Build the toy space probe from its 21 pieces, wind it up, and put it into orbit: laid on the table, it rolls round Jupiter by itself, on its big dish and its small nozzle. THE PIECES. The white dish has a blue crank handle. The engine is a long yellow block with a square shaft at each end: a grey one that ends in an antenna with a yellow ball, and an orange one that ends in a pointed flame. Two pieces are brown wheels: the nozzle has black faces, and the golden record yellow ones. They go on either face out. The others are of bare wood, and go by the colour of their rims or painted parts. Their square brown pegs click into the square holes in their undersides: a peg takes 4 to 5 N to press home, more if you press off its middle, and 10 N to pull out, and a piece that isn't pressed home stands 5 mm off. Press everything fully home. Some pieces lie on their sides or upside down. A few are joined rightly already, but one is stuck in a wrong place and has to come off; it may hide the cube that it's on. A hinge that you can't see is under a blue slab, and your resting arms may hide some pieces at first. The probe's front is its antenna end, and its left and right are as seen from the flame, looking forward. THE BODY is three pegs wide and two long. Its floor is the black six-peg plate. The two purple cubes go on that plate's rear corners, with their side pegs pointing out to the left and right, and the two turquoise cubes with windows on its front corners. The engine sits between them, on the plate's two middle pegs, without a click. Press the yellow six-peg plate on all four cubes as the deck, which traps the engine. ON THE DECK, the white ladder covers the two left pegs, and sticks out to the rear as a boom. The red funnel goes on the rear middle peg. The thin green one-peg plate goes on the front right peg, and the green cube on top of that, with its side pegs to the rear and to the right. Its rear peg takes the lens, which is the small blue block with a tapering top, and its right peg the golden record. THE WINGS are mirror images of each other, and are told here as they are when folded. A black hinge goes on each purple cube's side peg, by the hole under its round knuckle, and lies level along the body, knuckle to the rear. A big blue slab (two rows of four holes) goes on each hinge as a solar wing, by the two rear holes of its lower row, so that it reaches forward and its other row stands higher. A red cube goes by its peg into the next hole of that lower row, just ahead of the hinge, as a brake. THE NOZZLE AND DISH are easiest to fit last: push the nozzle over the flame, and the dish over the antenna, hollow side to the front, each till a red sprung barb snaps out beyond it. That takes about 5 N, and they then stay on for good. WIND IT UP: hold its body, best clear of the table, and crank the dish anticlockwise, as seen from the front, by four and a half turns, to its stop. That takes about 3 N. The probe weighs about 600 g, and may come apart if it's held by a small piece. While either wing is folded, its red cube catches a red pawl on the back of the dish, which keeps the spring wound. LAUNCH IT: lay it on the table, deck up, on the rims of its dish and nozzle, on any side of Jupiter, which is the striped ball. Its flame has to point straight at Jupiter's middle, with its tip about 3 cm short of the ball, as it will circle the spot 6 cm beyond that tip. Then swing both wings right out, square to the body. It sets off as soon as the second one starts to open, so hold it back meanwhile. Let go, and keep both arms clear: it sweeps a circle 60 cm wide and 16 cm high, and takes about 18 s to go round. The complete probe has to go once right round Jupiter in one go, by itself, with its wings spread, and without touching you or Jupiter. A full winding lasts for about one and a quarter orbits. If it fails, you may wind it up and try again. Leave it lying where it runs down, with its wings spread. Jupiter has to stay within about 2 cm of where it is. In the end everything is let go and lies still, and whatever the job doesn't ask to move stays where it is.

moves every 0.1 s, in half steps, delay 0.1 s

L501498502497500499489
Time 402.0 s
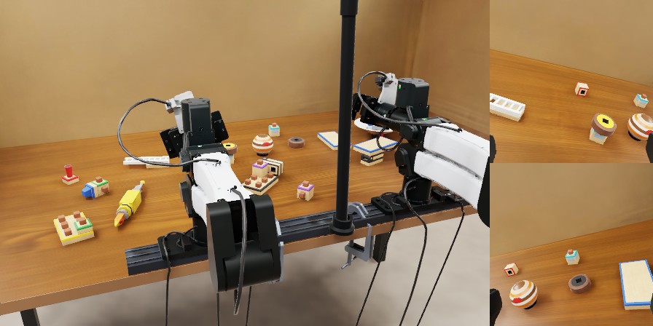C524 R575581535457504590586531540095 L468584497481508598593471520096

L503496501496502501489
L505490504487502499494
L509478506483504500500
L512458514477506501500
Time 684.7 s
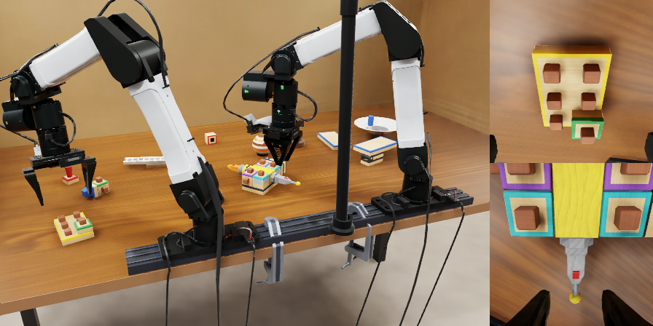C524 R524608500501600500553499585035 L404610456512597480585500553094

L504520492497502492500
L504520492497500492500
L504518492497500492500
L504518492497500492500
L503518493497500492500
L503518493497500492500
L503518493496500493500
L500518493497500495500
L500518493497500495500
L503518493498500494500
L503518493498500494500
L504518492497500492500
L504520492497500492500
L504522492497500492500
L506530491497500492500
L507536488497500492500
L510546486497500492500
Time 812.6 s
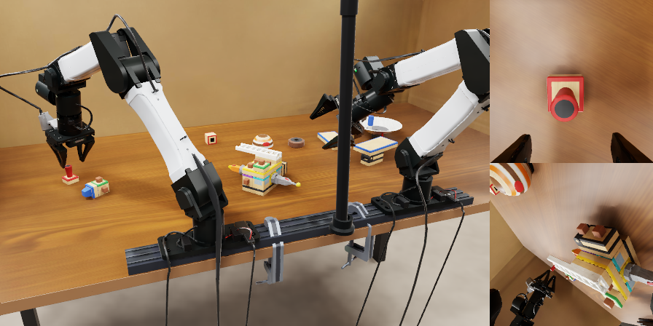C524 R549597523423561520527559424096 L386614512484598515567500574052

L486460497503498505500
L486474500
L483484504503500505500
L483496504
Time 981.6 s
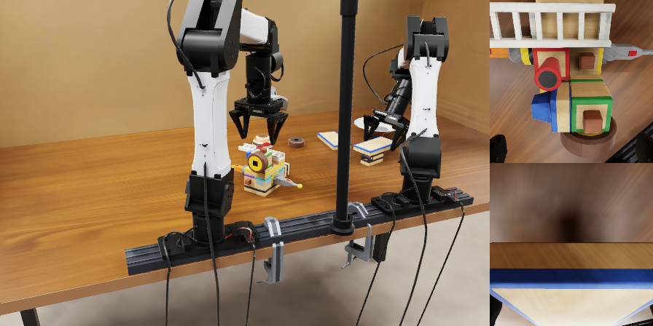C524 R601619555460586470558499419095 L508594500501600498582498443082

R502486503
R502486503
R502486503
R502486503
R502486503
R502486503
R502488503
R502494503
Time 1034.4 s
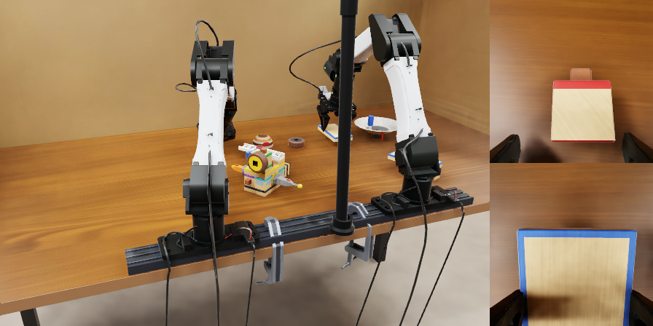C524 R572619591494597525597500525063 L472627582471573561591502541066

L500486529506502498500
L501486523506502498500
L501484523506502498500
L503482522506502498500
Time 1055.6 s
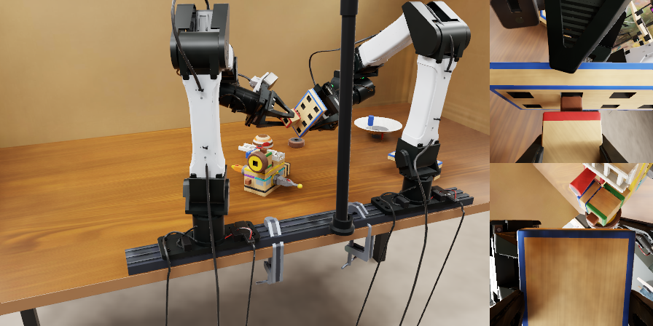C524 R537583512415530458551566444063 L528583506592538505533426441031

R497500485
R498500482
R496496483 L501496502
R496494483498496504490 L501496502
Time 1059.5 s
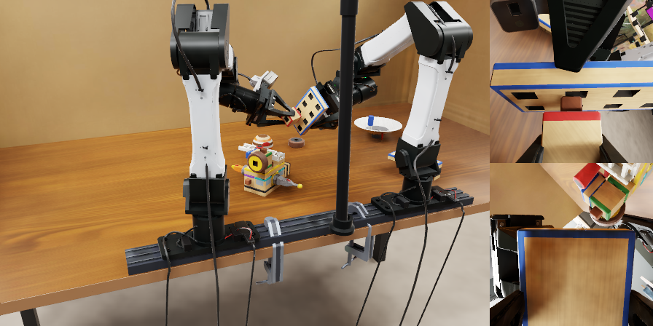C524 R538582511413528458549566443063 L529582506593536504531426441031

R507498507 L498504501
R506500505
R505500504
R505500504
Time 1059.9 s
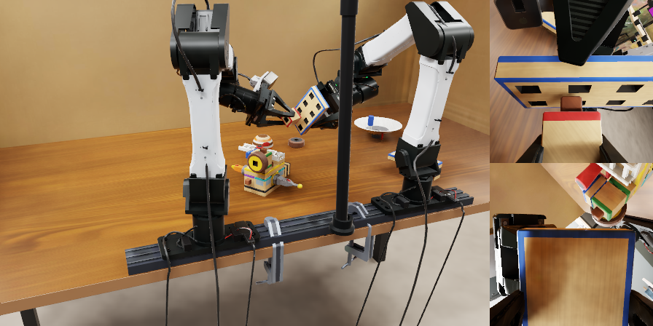C524 R538581511413527459548567443063 L529582506593537504532426441031

R502500503
R502500503
R504500502
R504500502
R504500502
R504500502
R504500502
R504500502
R504506502501500497490
R507512503
R507514503
R507514503
R505514504
R503506505
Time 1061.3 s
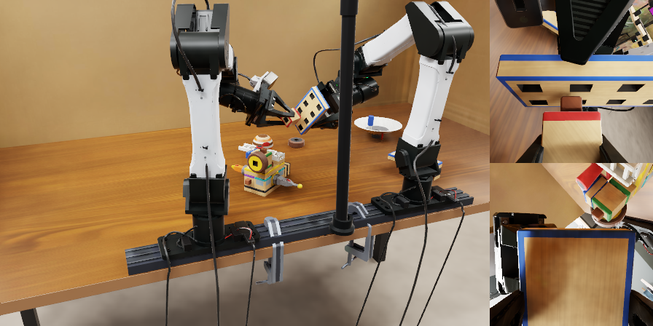C524 R538581511413527460547568444063 L529582506593537505532426441031

R502500503497502499490
R502500503
R502500503
R502500503
R502500503
R502500503
R502500503
R502500503
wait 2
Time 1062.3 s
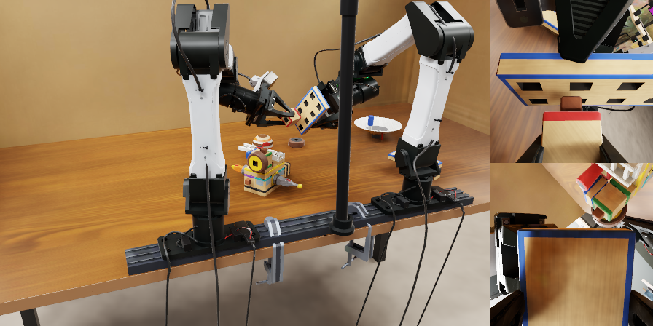C524 R539581512412527460547568443063 L529582507593537505532426441031

hold
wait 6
L499500506501498502490
L498502511
L496502512
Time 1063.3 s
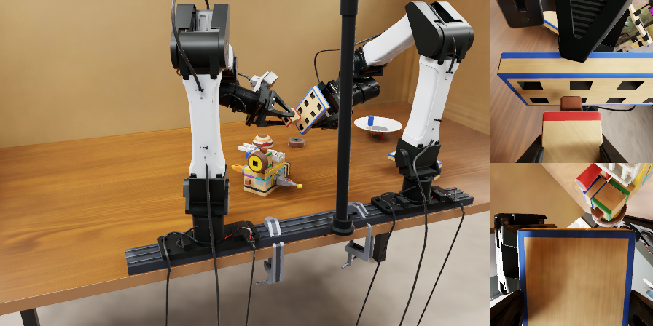C524 R539581512412527460547567443063 L529582507593537505533427441031

L497502509
L497500507
L499498498
L502498492
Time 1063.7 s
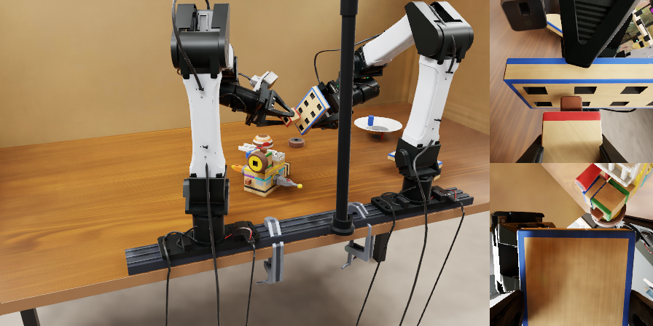C524 R539581512412527460547567443063 L529582508592538505533427441031

L500498490
L500500490
L500498490
L500498490
L500498490
L500498490
L500498490
L500502490
L502504492
L501506494
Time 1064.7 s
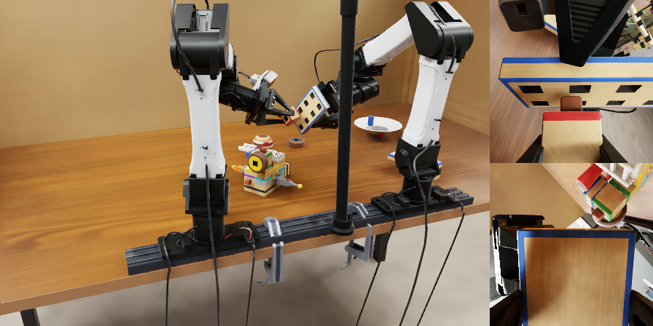C524 R539581512412527460547567443063 L529581507592538506533427440031

L501504494
L501504494
L501504494
L501504494
L501502497
L501502497
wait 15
R498504501502500499490
R499508503504500495490
R499512503504498495490
R499516503506498491490
R501516502506498491490
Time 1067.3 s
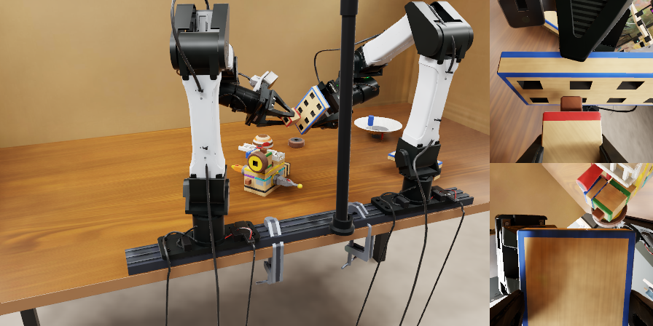C524 R539582512413527460547567443063 L529582507592538505534427441031

R500514500505498494490
R500510500505498494490
R500510500504498495490
R500510500504498495490
R500510500504498495490
R500508500505498497490
R500508500505498497490
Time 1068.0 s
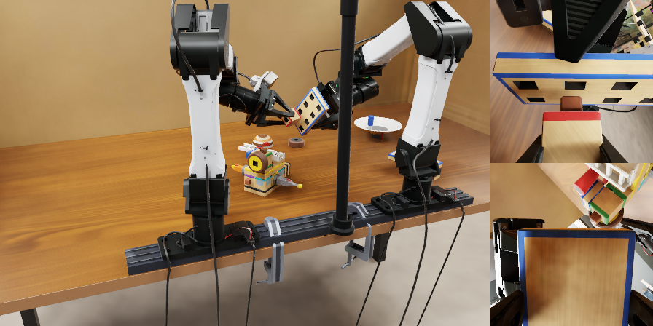C524 R539582512413529460548567443063 L529582507592538505534427441031

R499508498
R499508498
R499506498
R500506500
R500506500
R499506498
R499506498
R499506498
R499508498
R499508498504498495490
R499510498504498495490
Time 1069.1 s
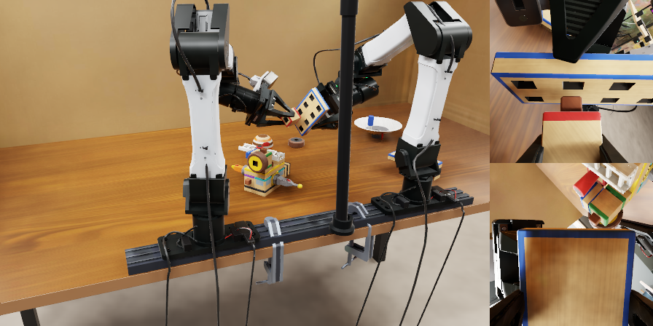C524 R539583513413529460548567444063 L529582507592538505533427441031

R499512498505498494490
R496510498504496495490
R495508496
R494508495
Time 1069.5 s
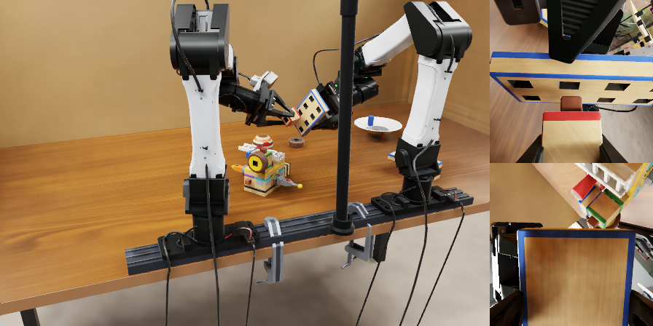C524 R539583513413531460549568445063 L529582507592538505533427441031

R492506491
R490506490499496496490
R492506488497496495490
R494506487497496495490
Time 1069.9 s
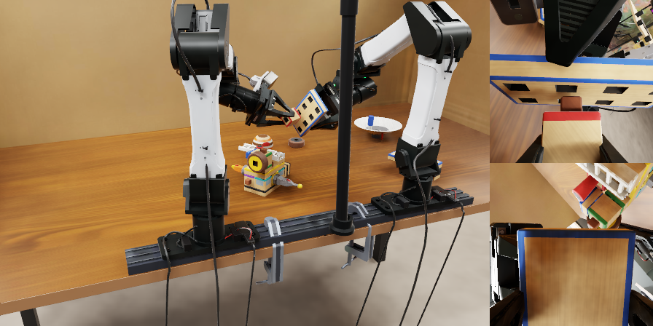C524 R538583513414531460550568446063 L529582507592538505533427441031

R494508487497496495490
R492508488497496495490
R492508488498496497490
R493508490
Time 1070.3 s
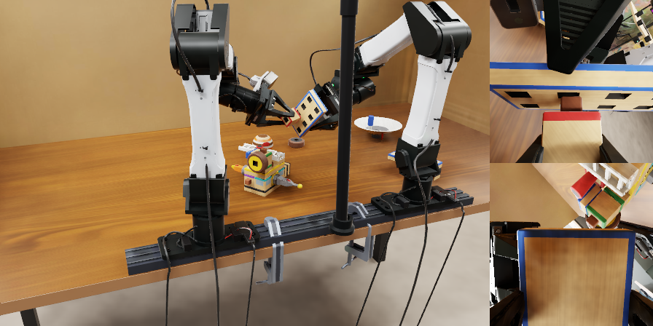C524 R537583512414531459550568446063 L529582507592538505534427441031

R496508491
R498508489497496495490
R498508489497496495490
R496506491
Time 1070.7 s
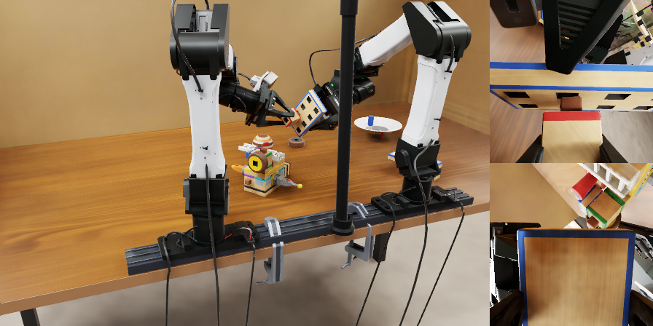C524 R537584512414531459551567446063 L529582507592538506534427441031

R496504491
R496504491
R496504491
R496504491
R496504491
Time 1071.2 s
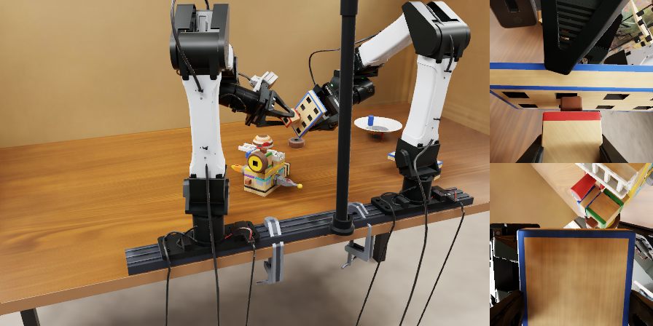C524 R537584512415532458551567446063 L528582507592538506534427441031

R497502492
R497500492 L501496502
R497500492 L501496502
R497500492 L501496502
R497500492 L501496502
R497500492 L501496502
R497500492 L501496502
R498500494 L501496502
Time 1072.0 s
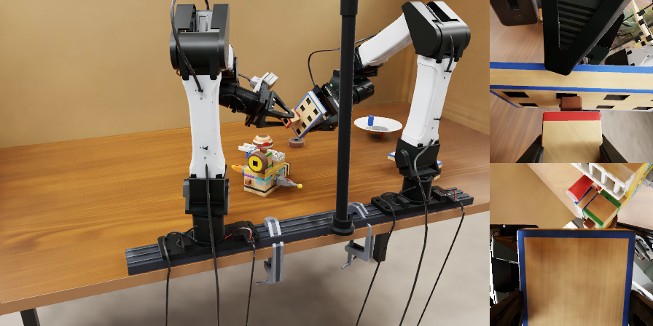C524 R537584512415533458552567447063 L528583506592539505534427441031

R498500494 L501494502
R498500494 L501496502
R498500494 L501494502
R494486492496498508490 L501496502
R489472491493496514490 L501496502
R498496487493494504490 L501494502
R505520482494490492490 L501496502
R498496482496494505490
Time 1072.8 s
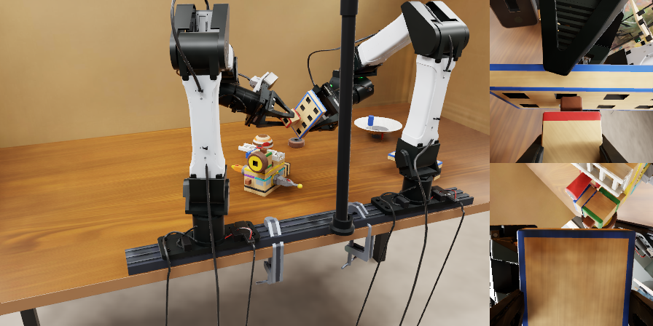C524 R537584512416532456553564445063 L528583506592539505534427441031

R488470486499496520490 L502496503
R495490482500496507490 L501494504
R501510477501494497490 L501494504
R506524474500492490490 L503496505
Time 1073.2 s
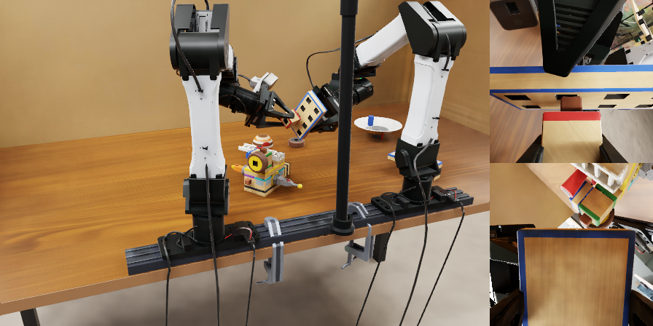C524 R537585511416532455554563444063 L528583506592539505534427441031

R499502477501494502490 L502496506
R493478478499496513490 L502494506
R493482483499498513490 L502492506
R494490487501498509490 L502492506
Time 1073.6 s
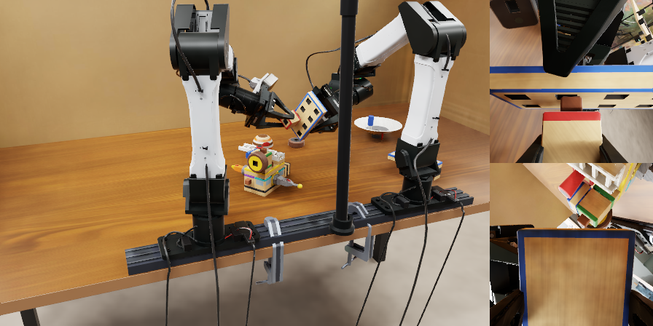C524 R537585511417533455555563445063 L528583506592539505534426442031

R497494488500498507490 L503494508
R497494485500498507490 L504494507
R497494485500496507490 L503492505
R497494485497498507490 L503492505
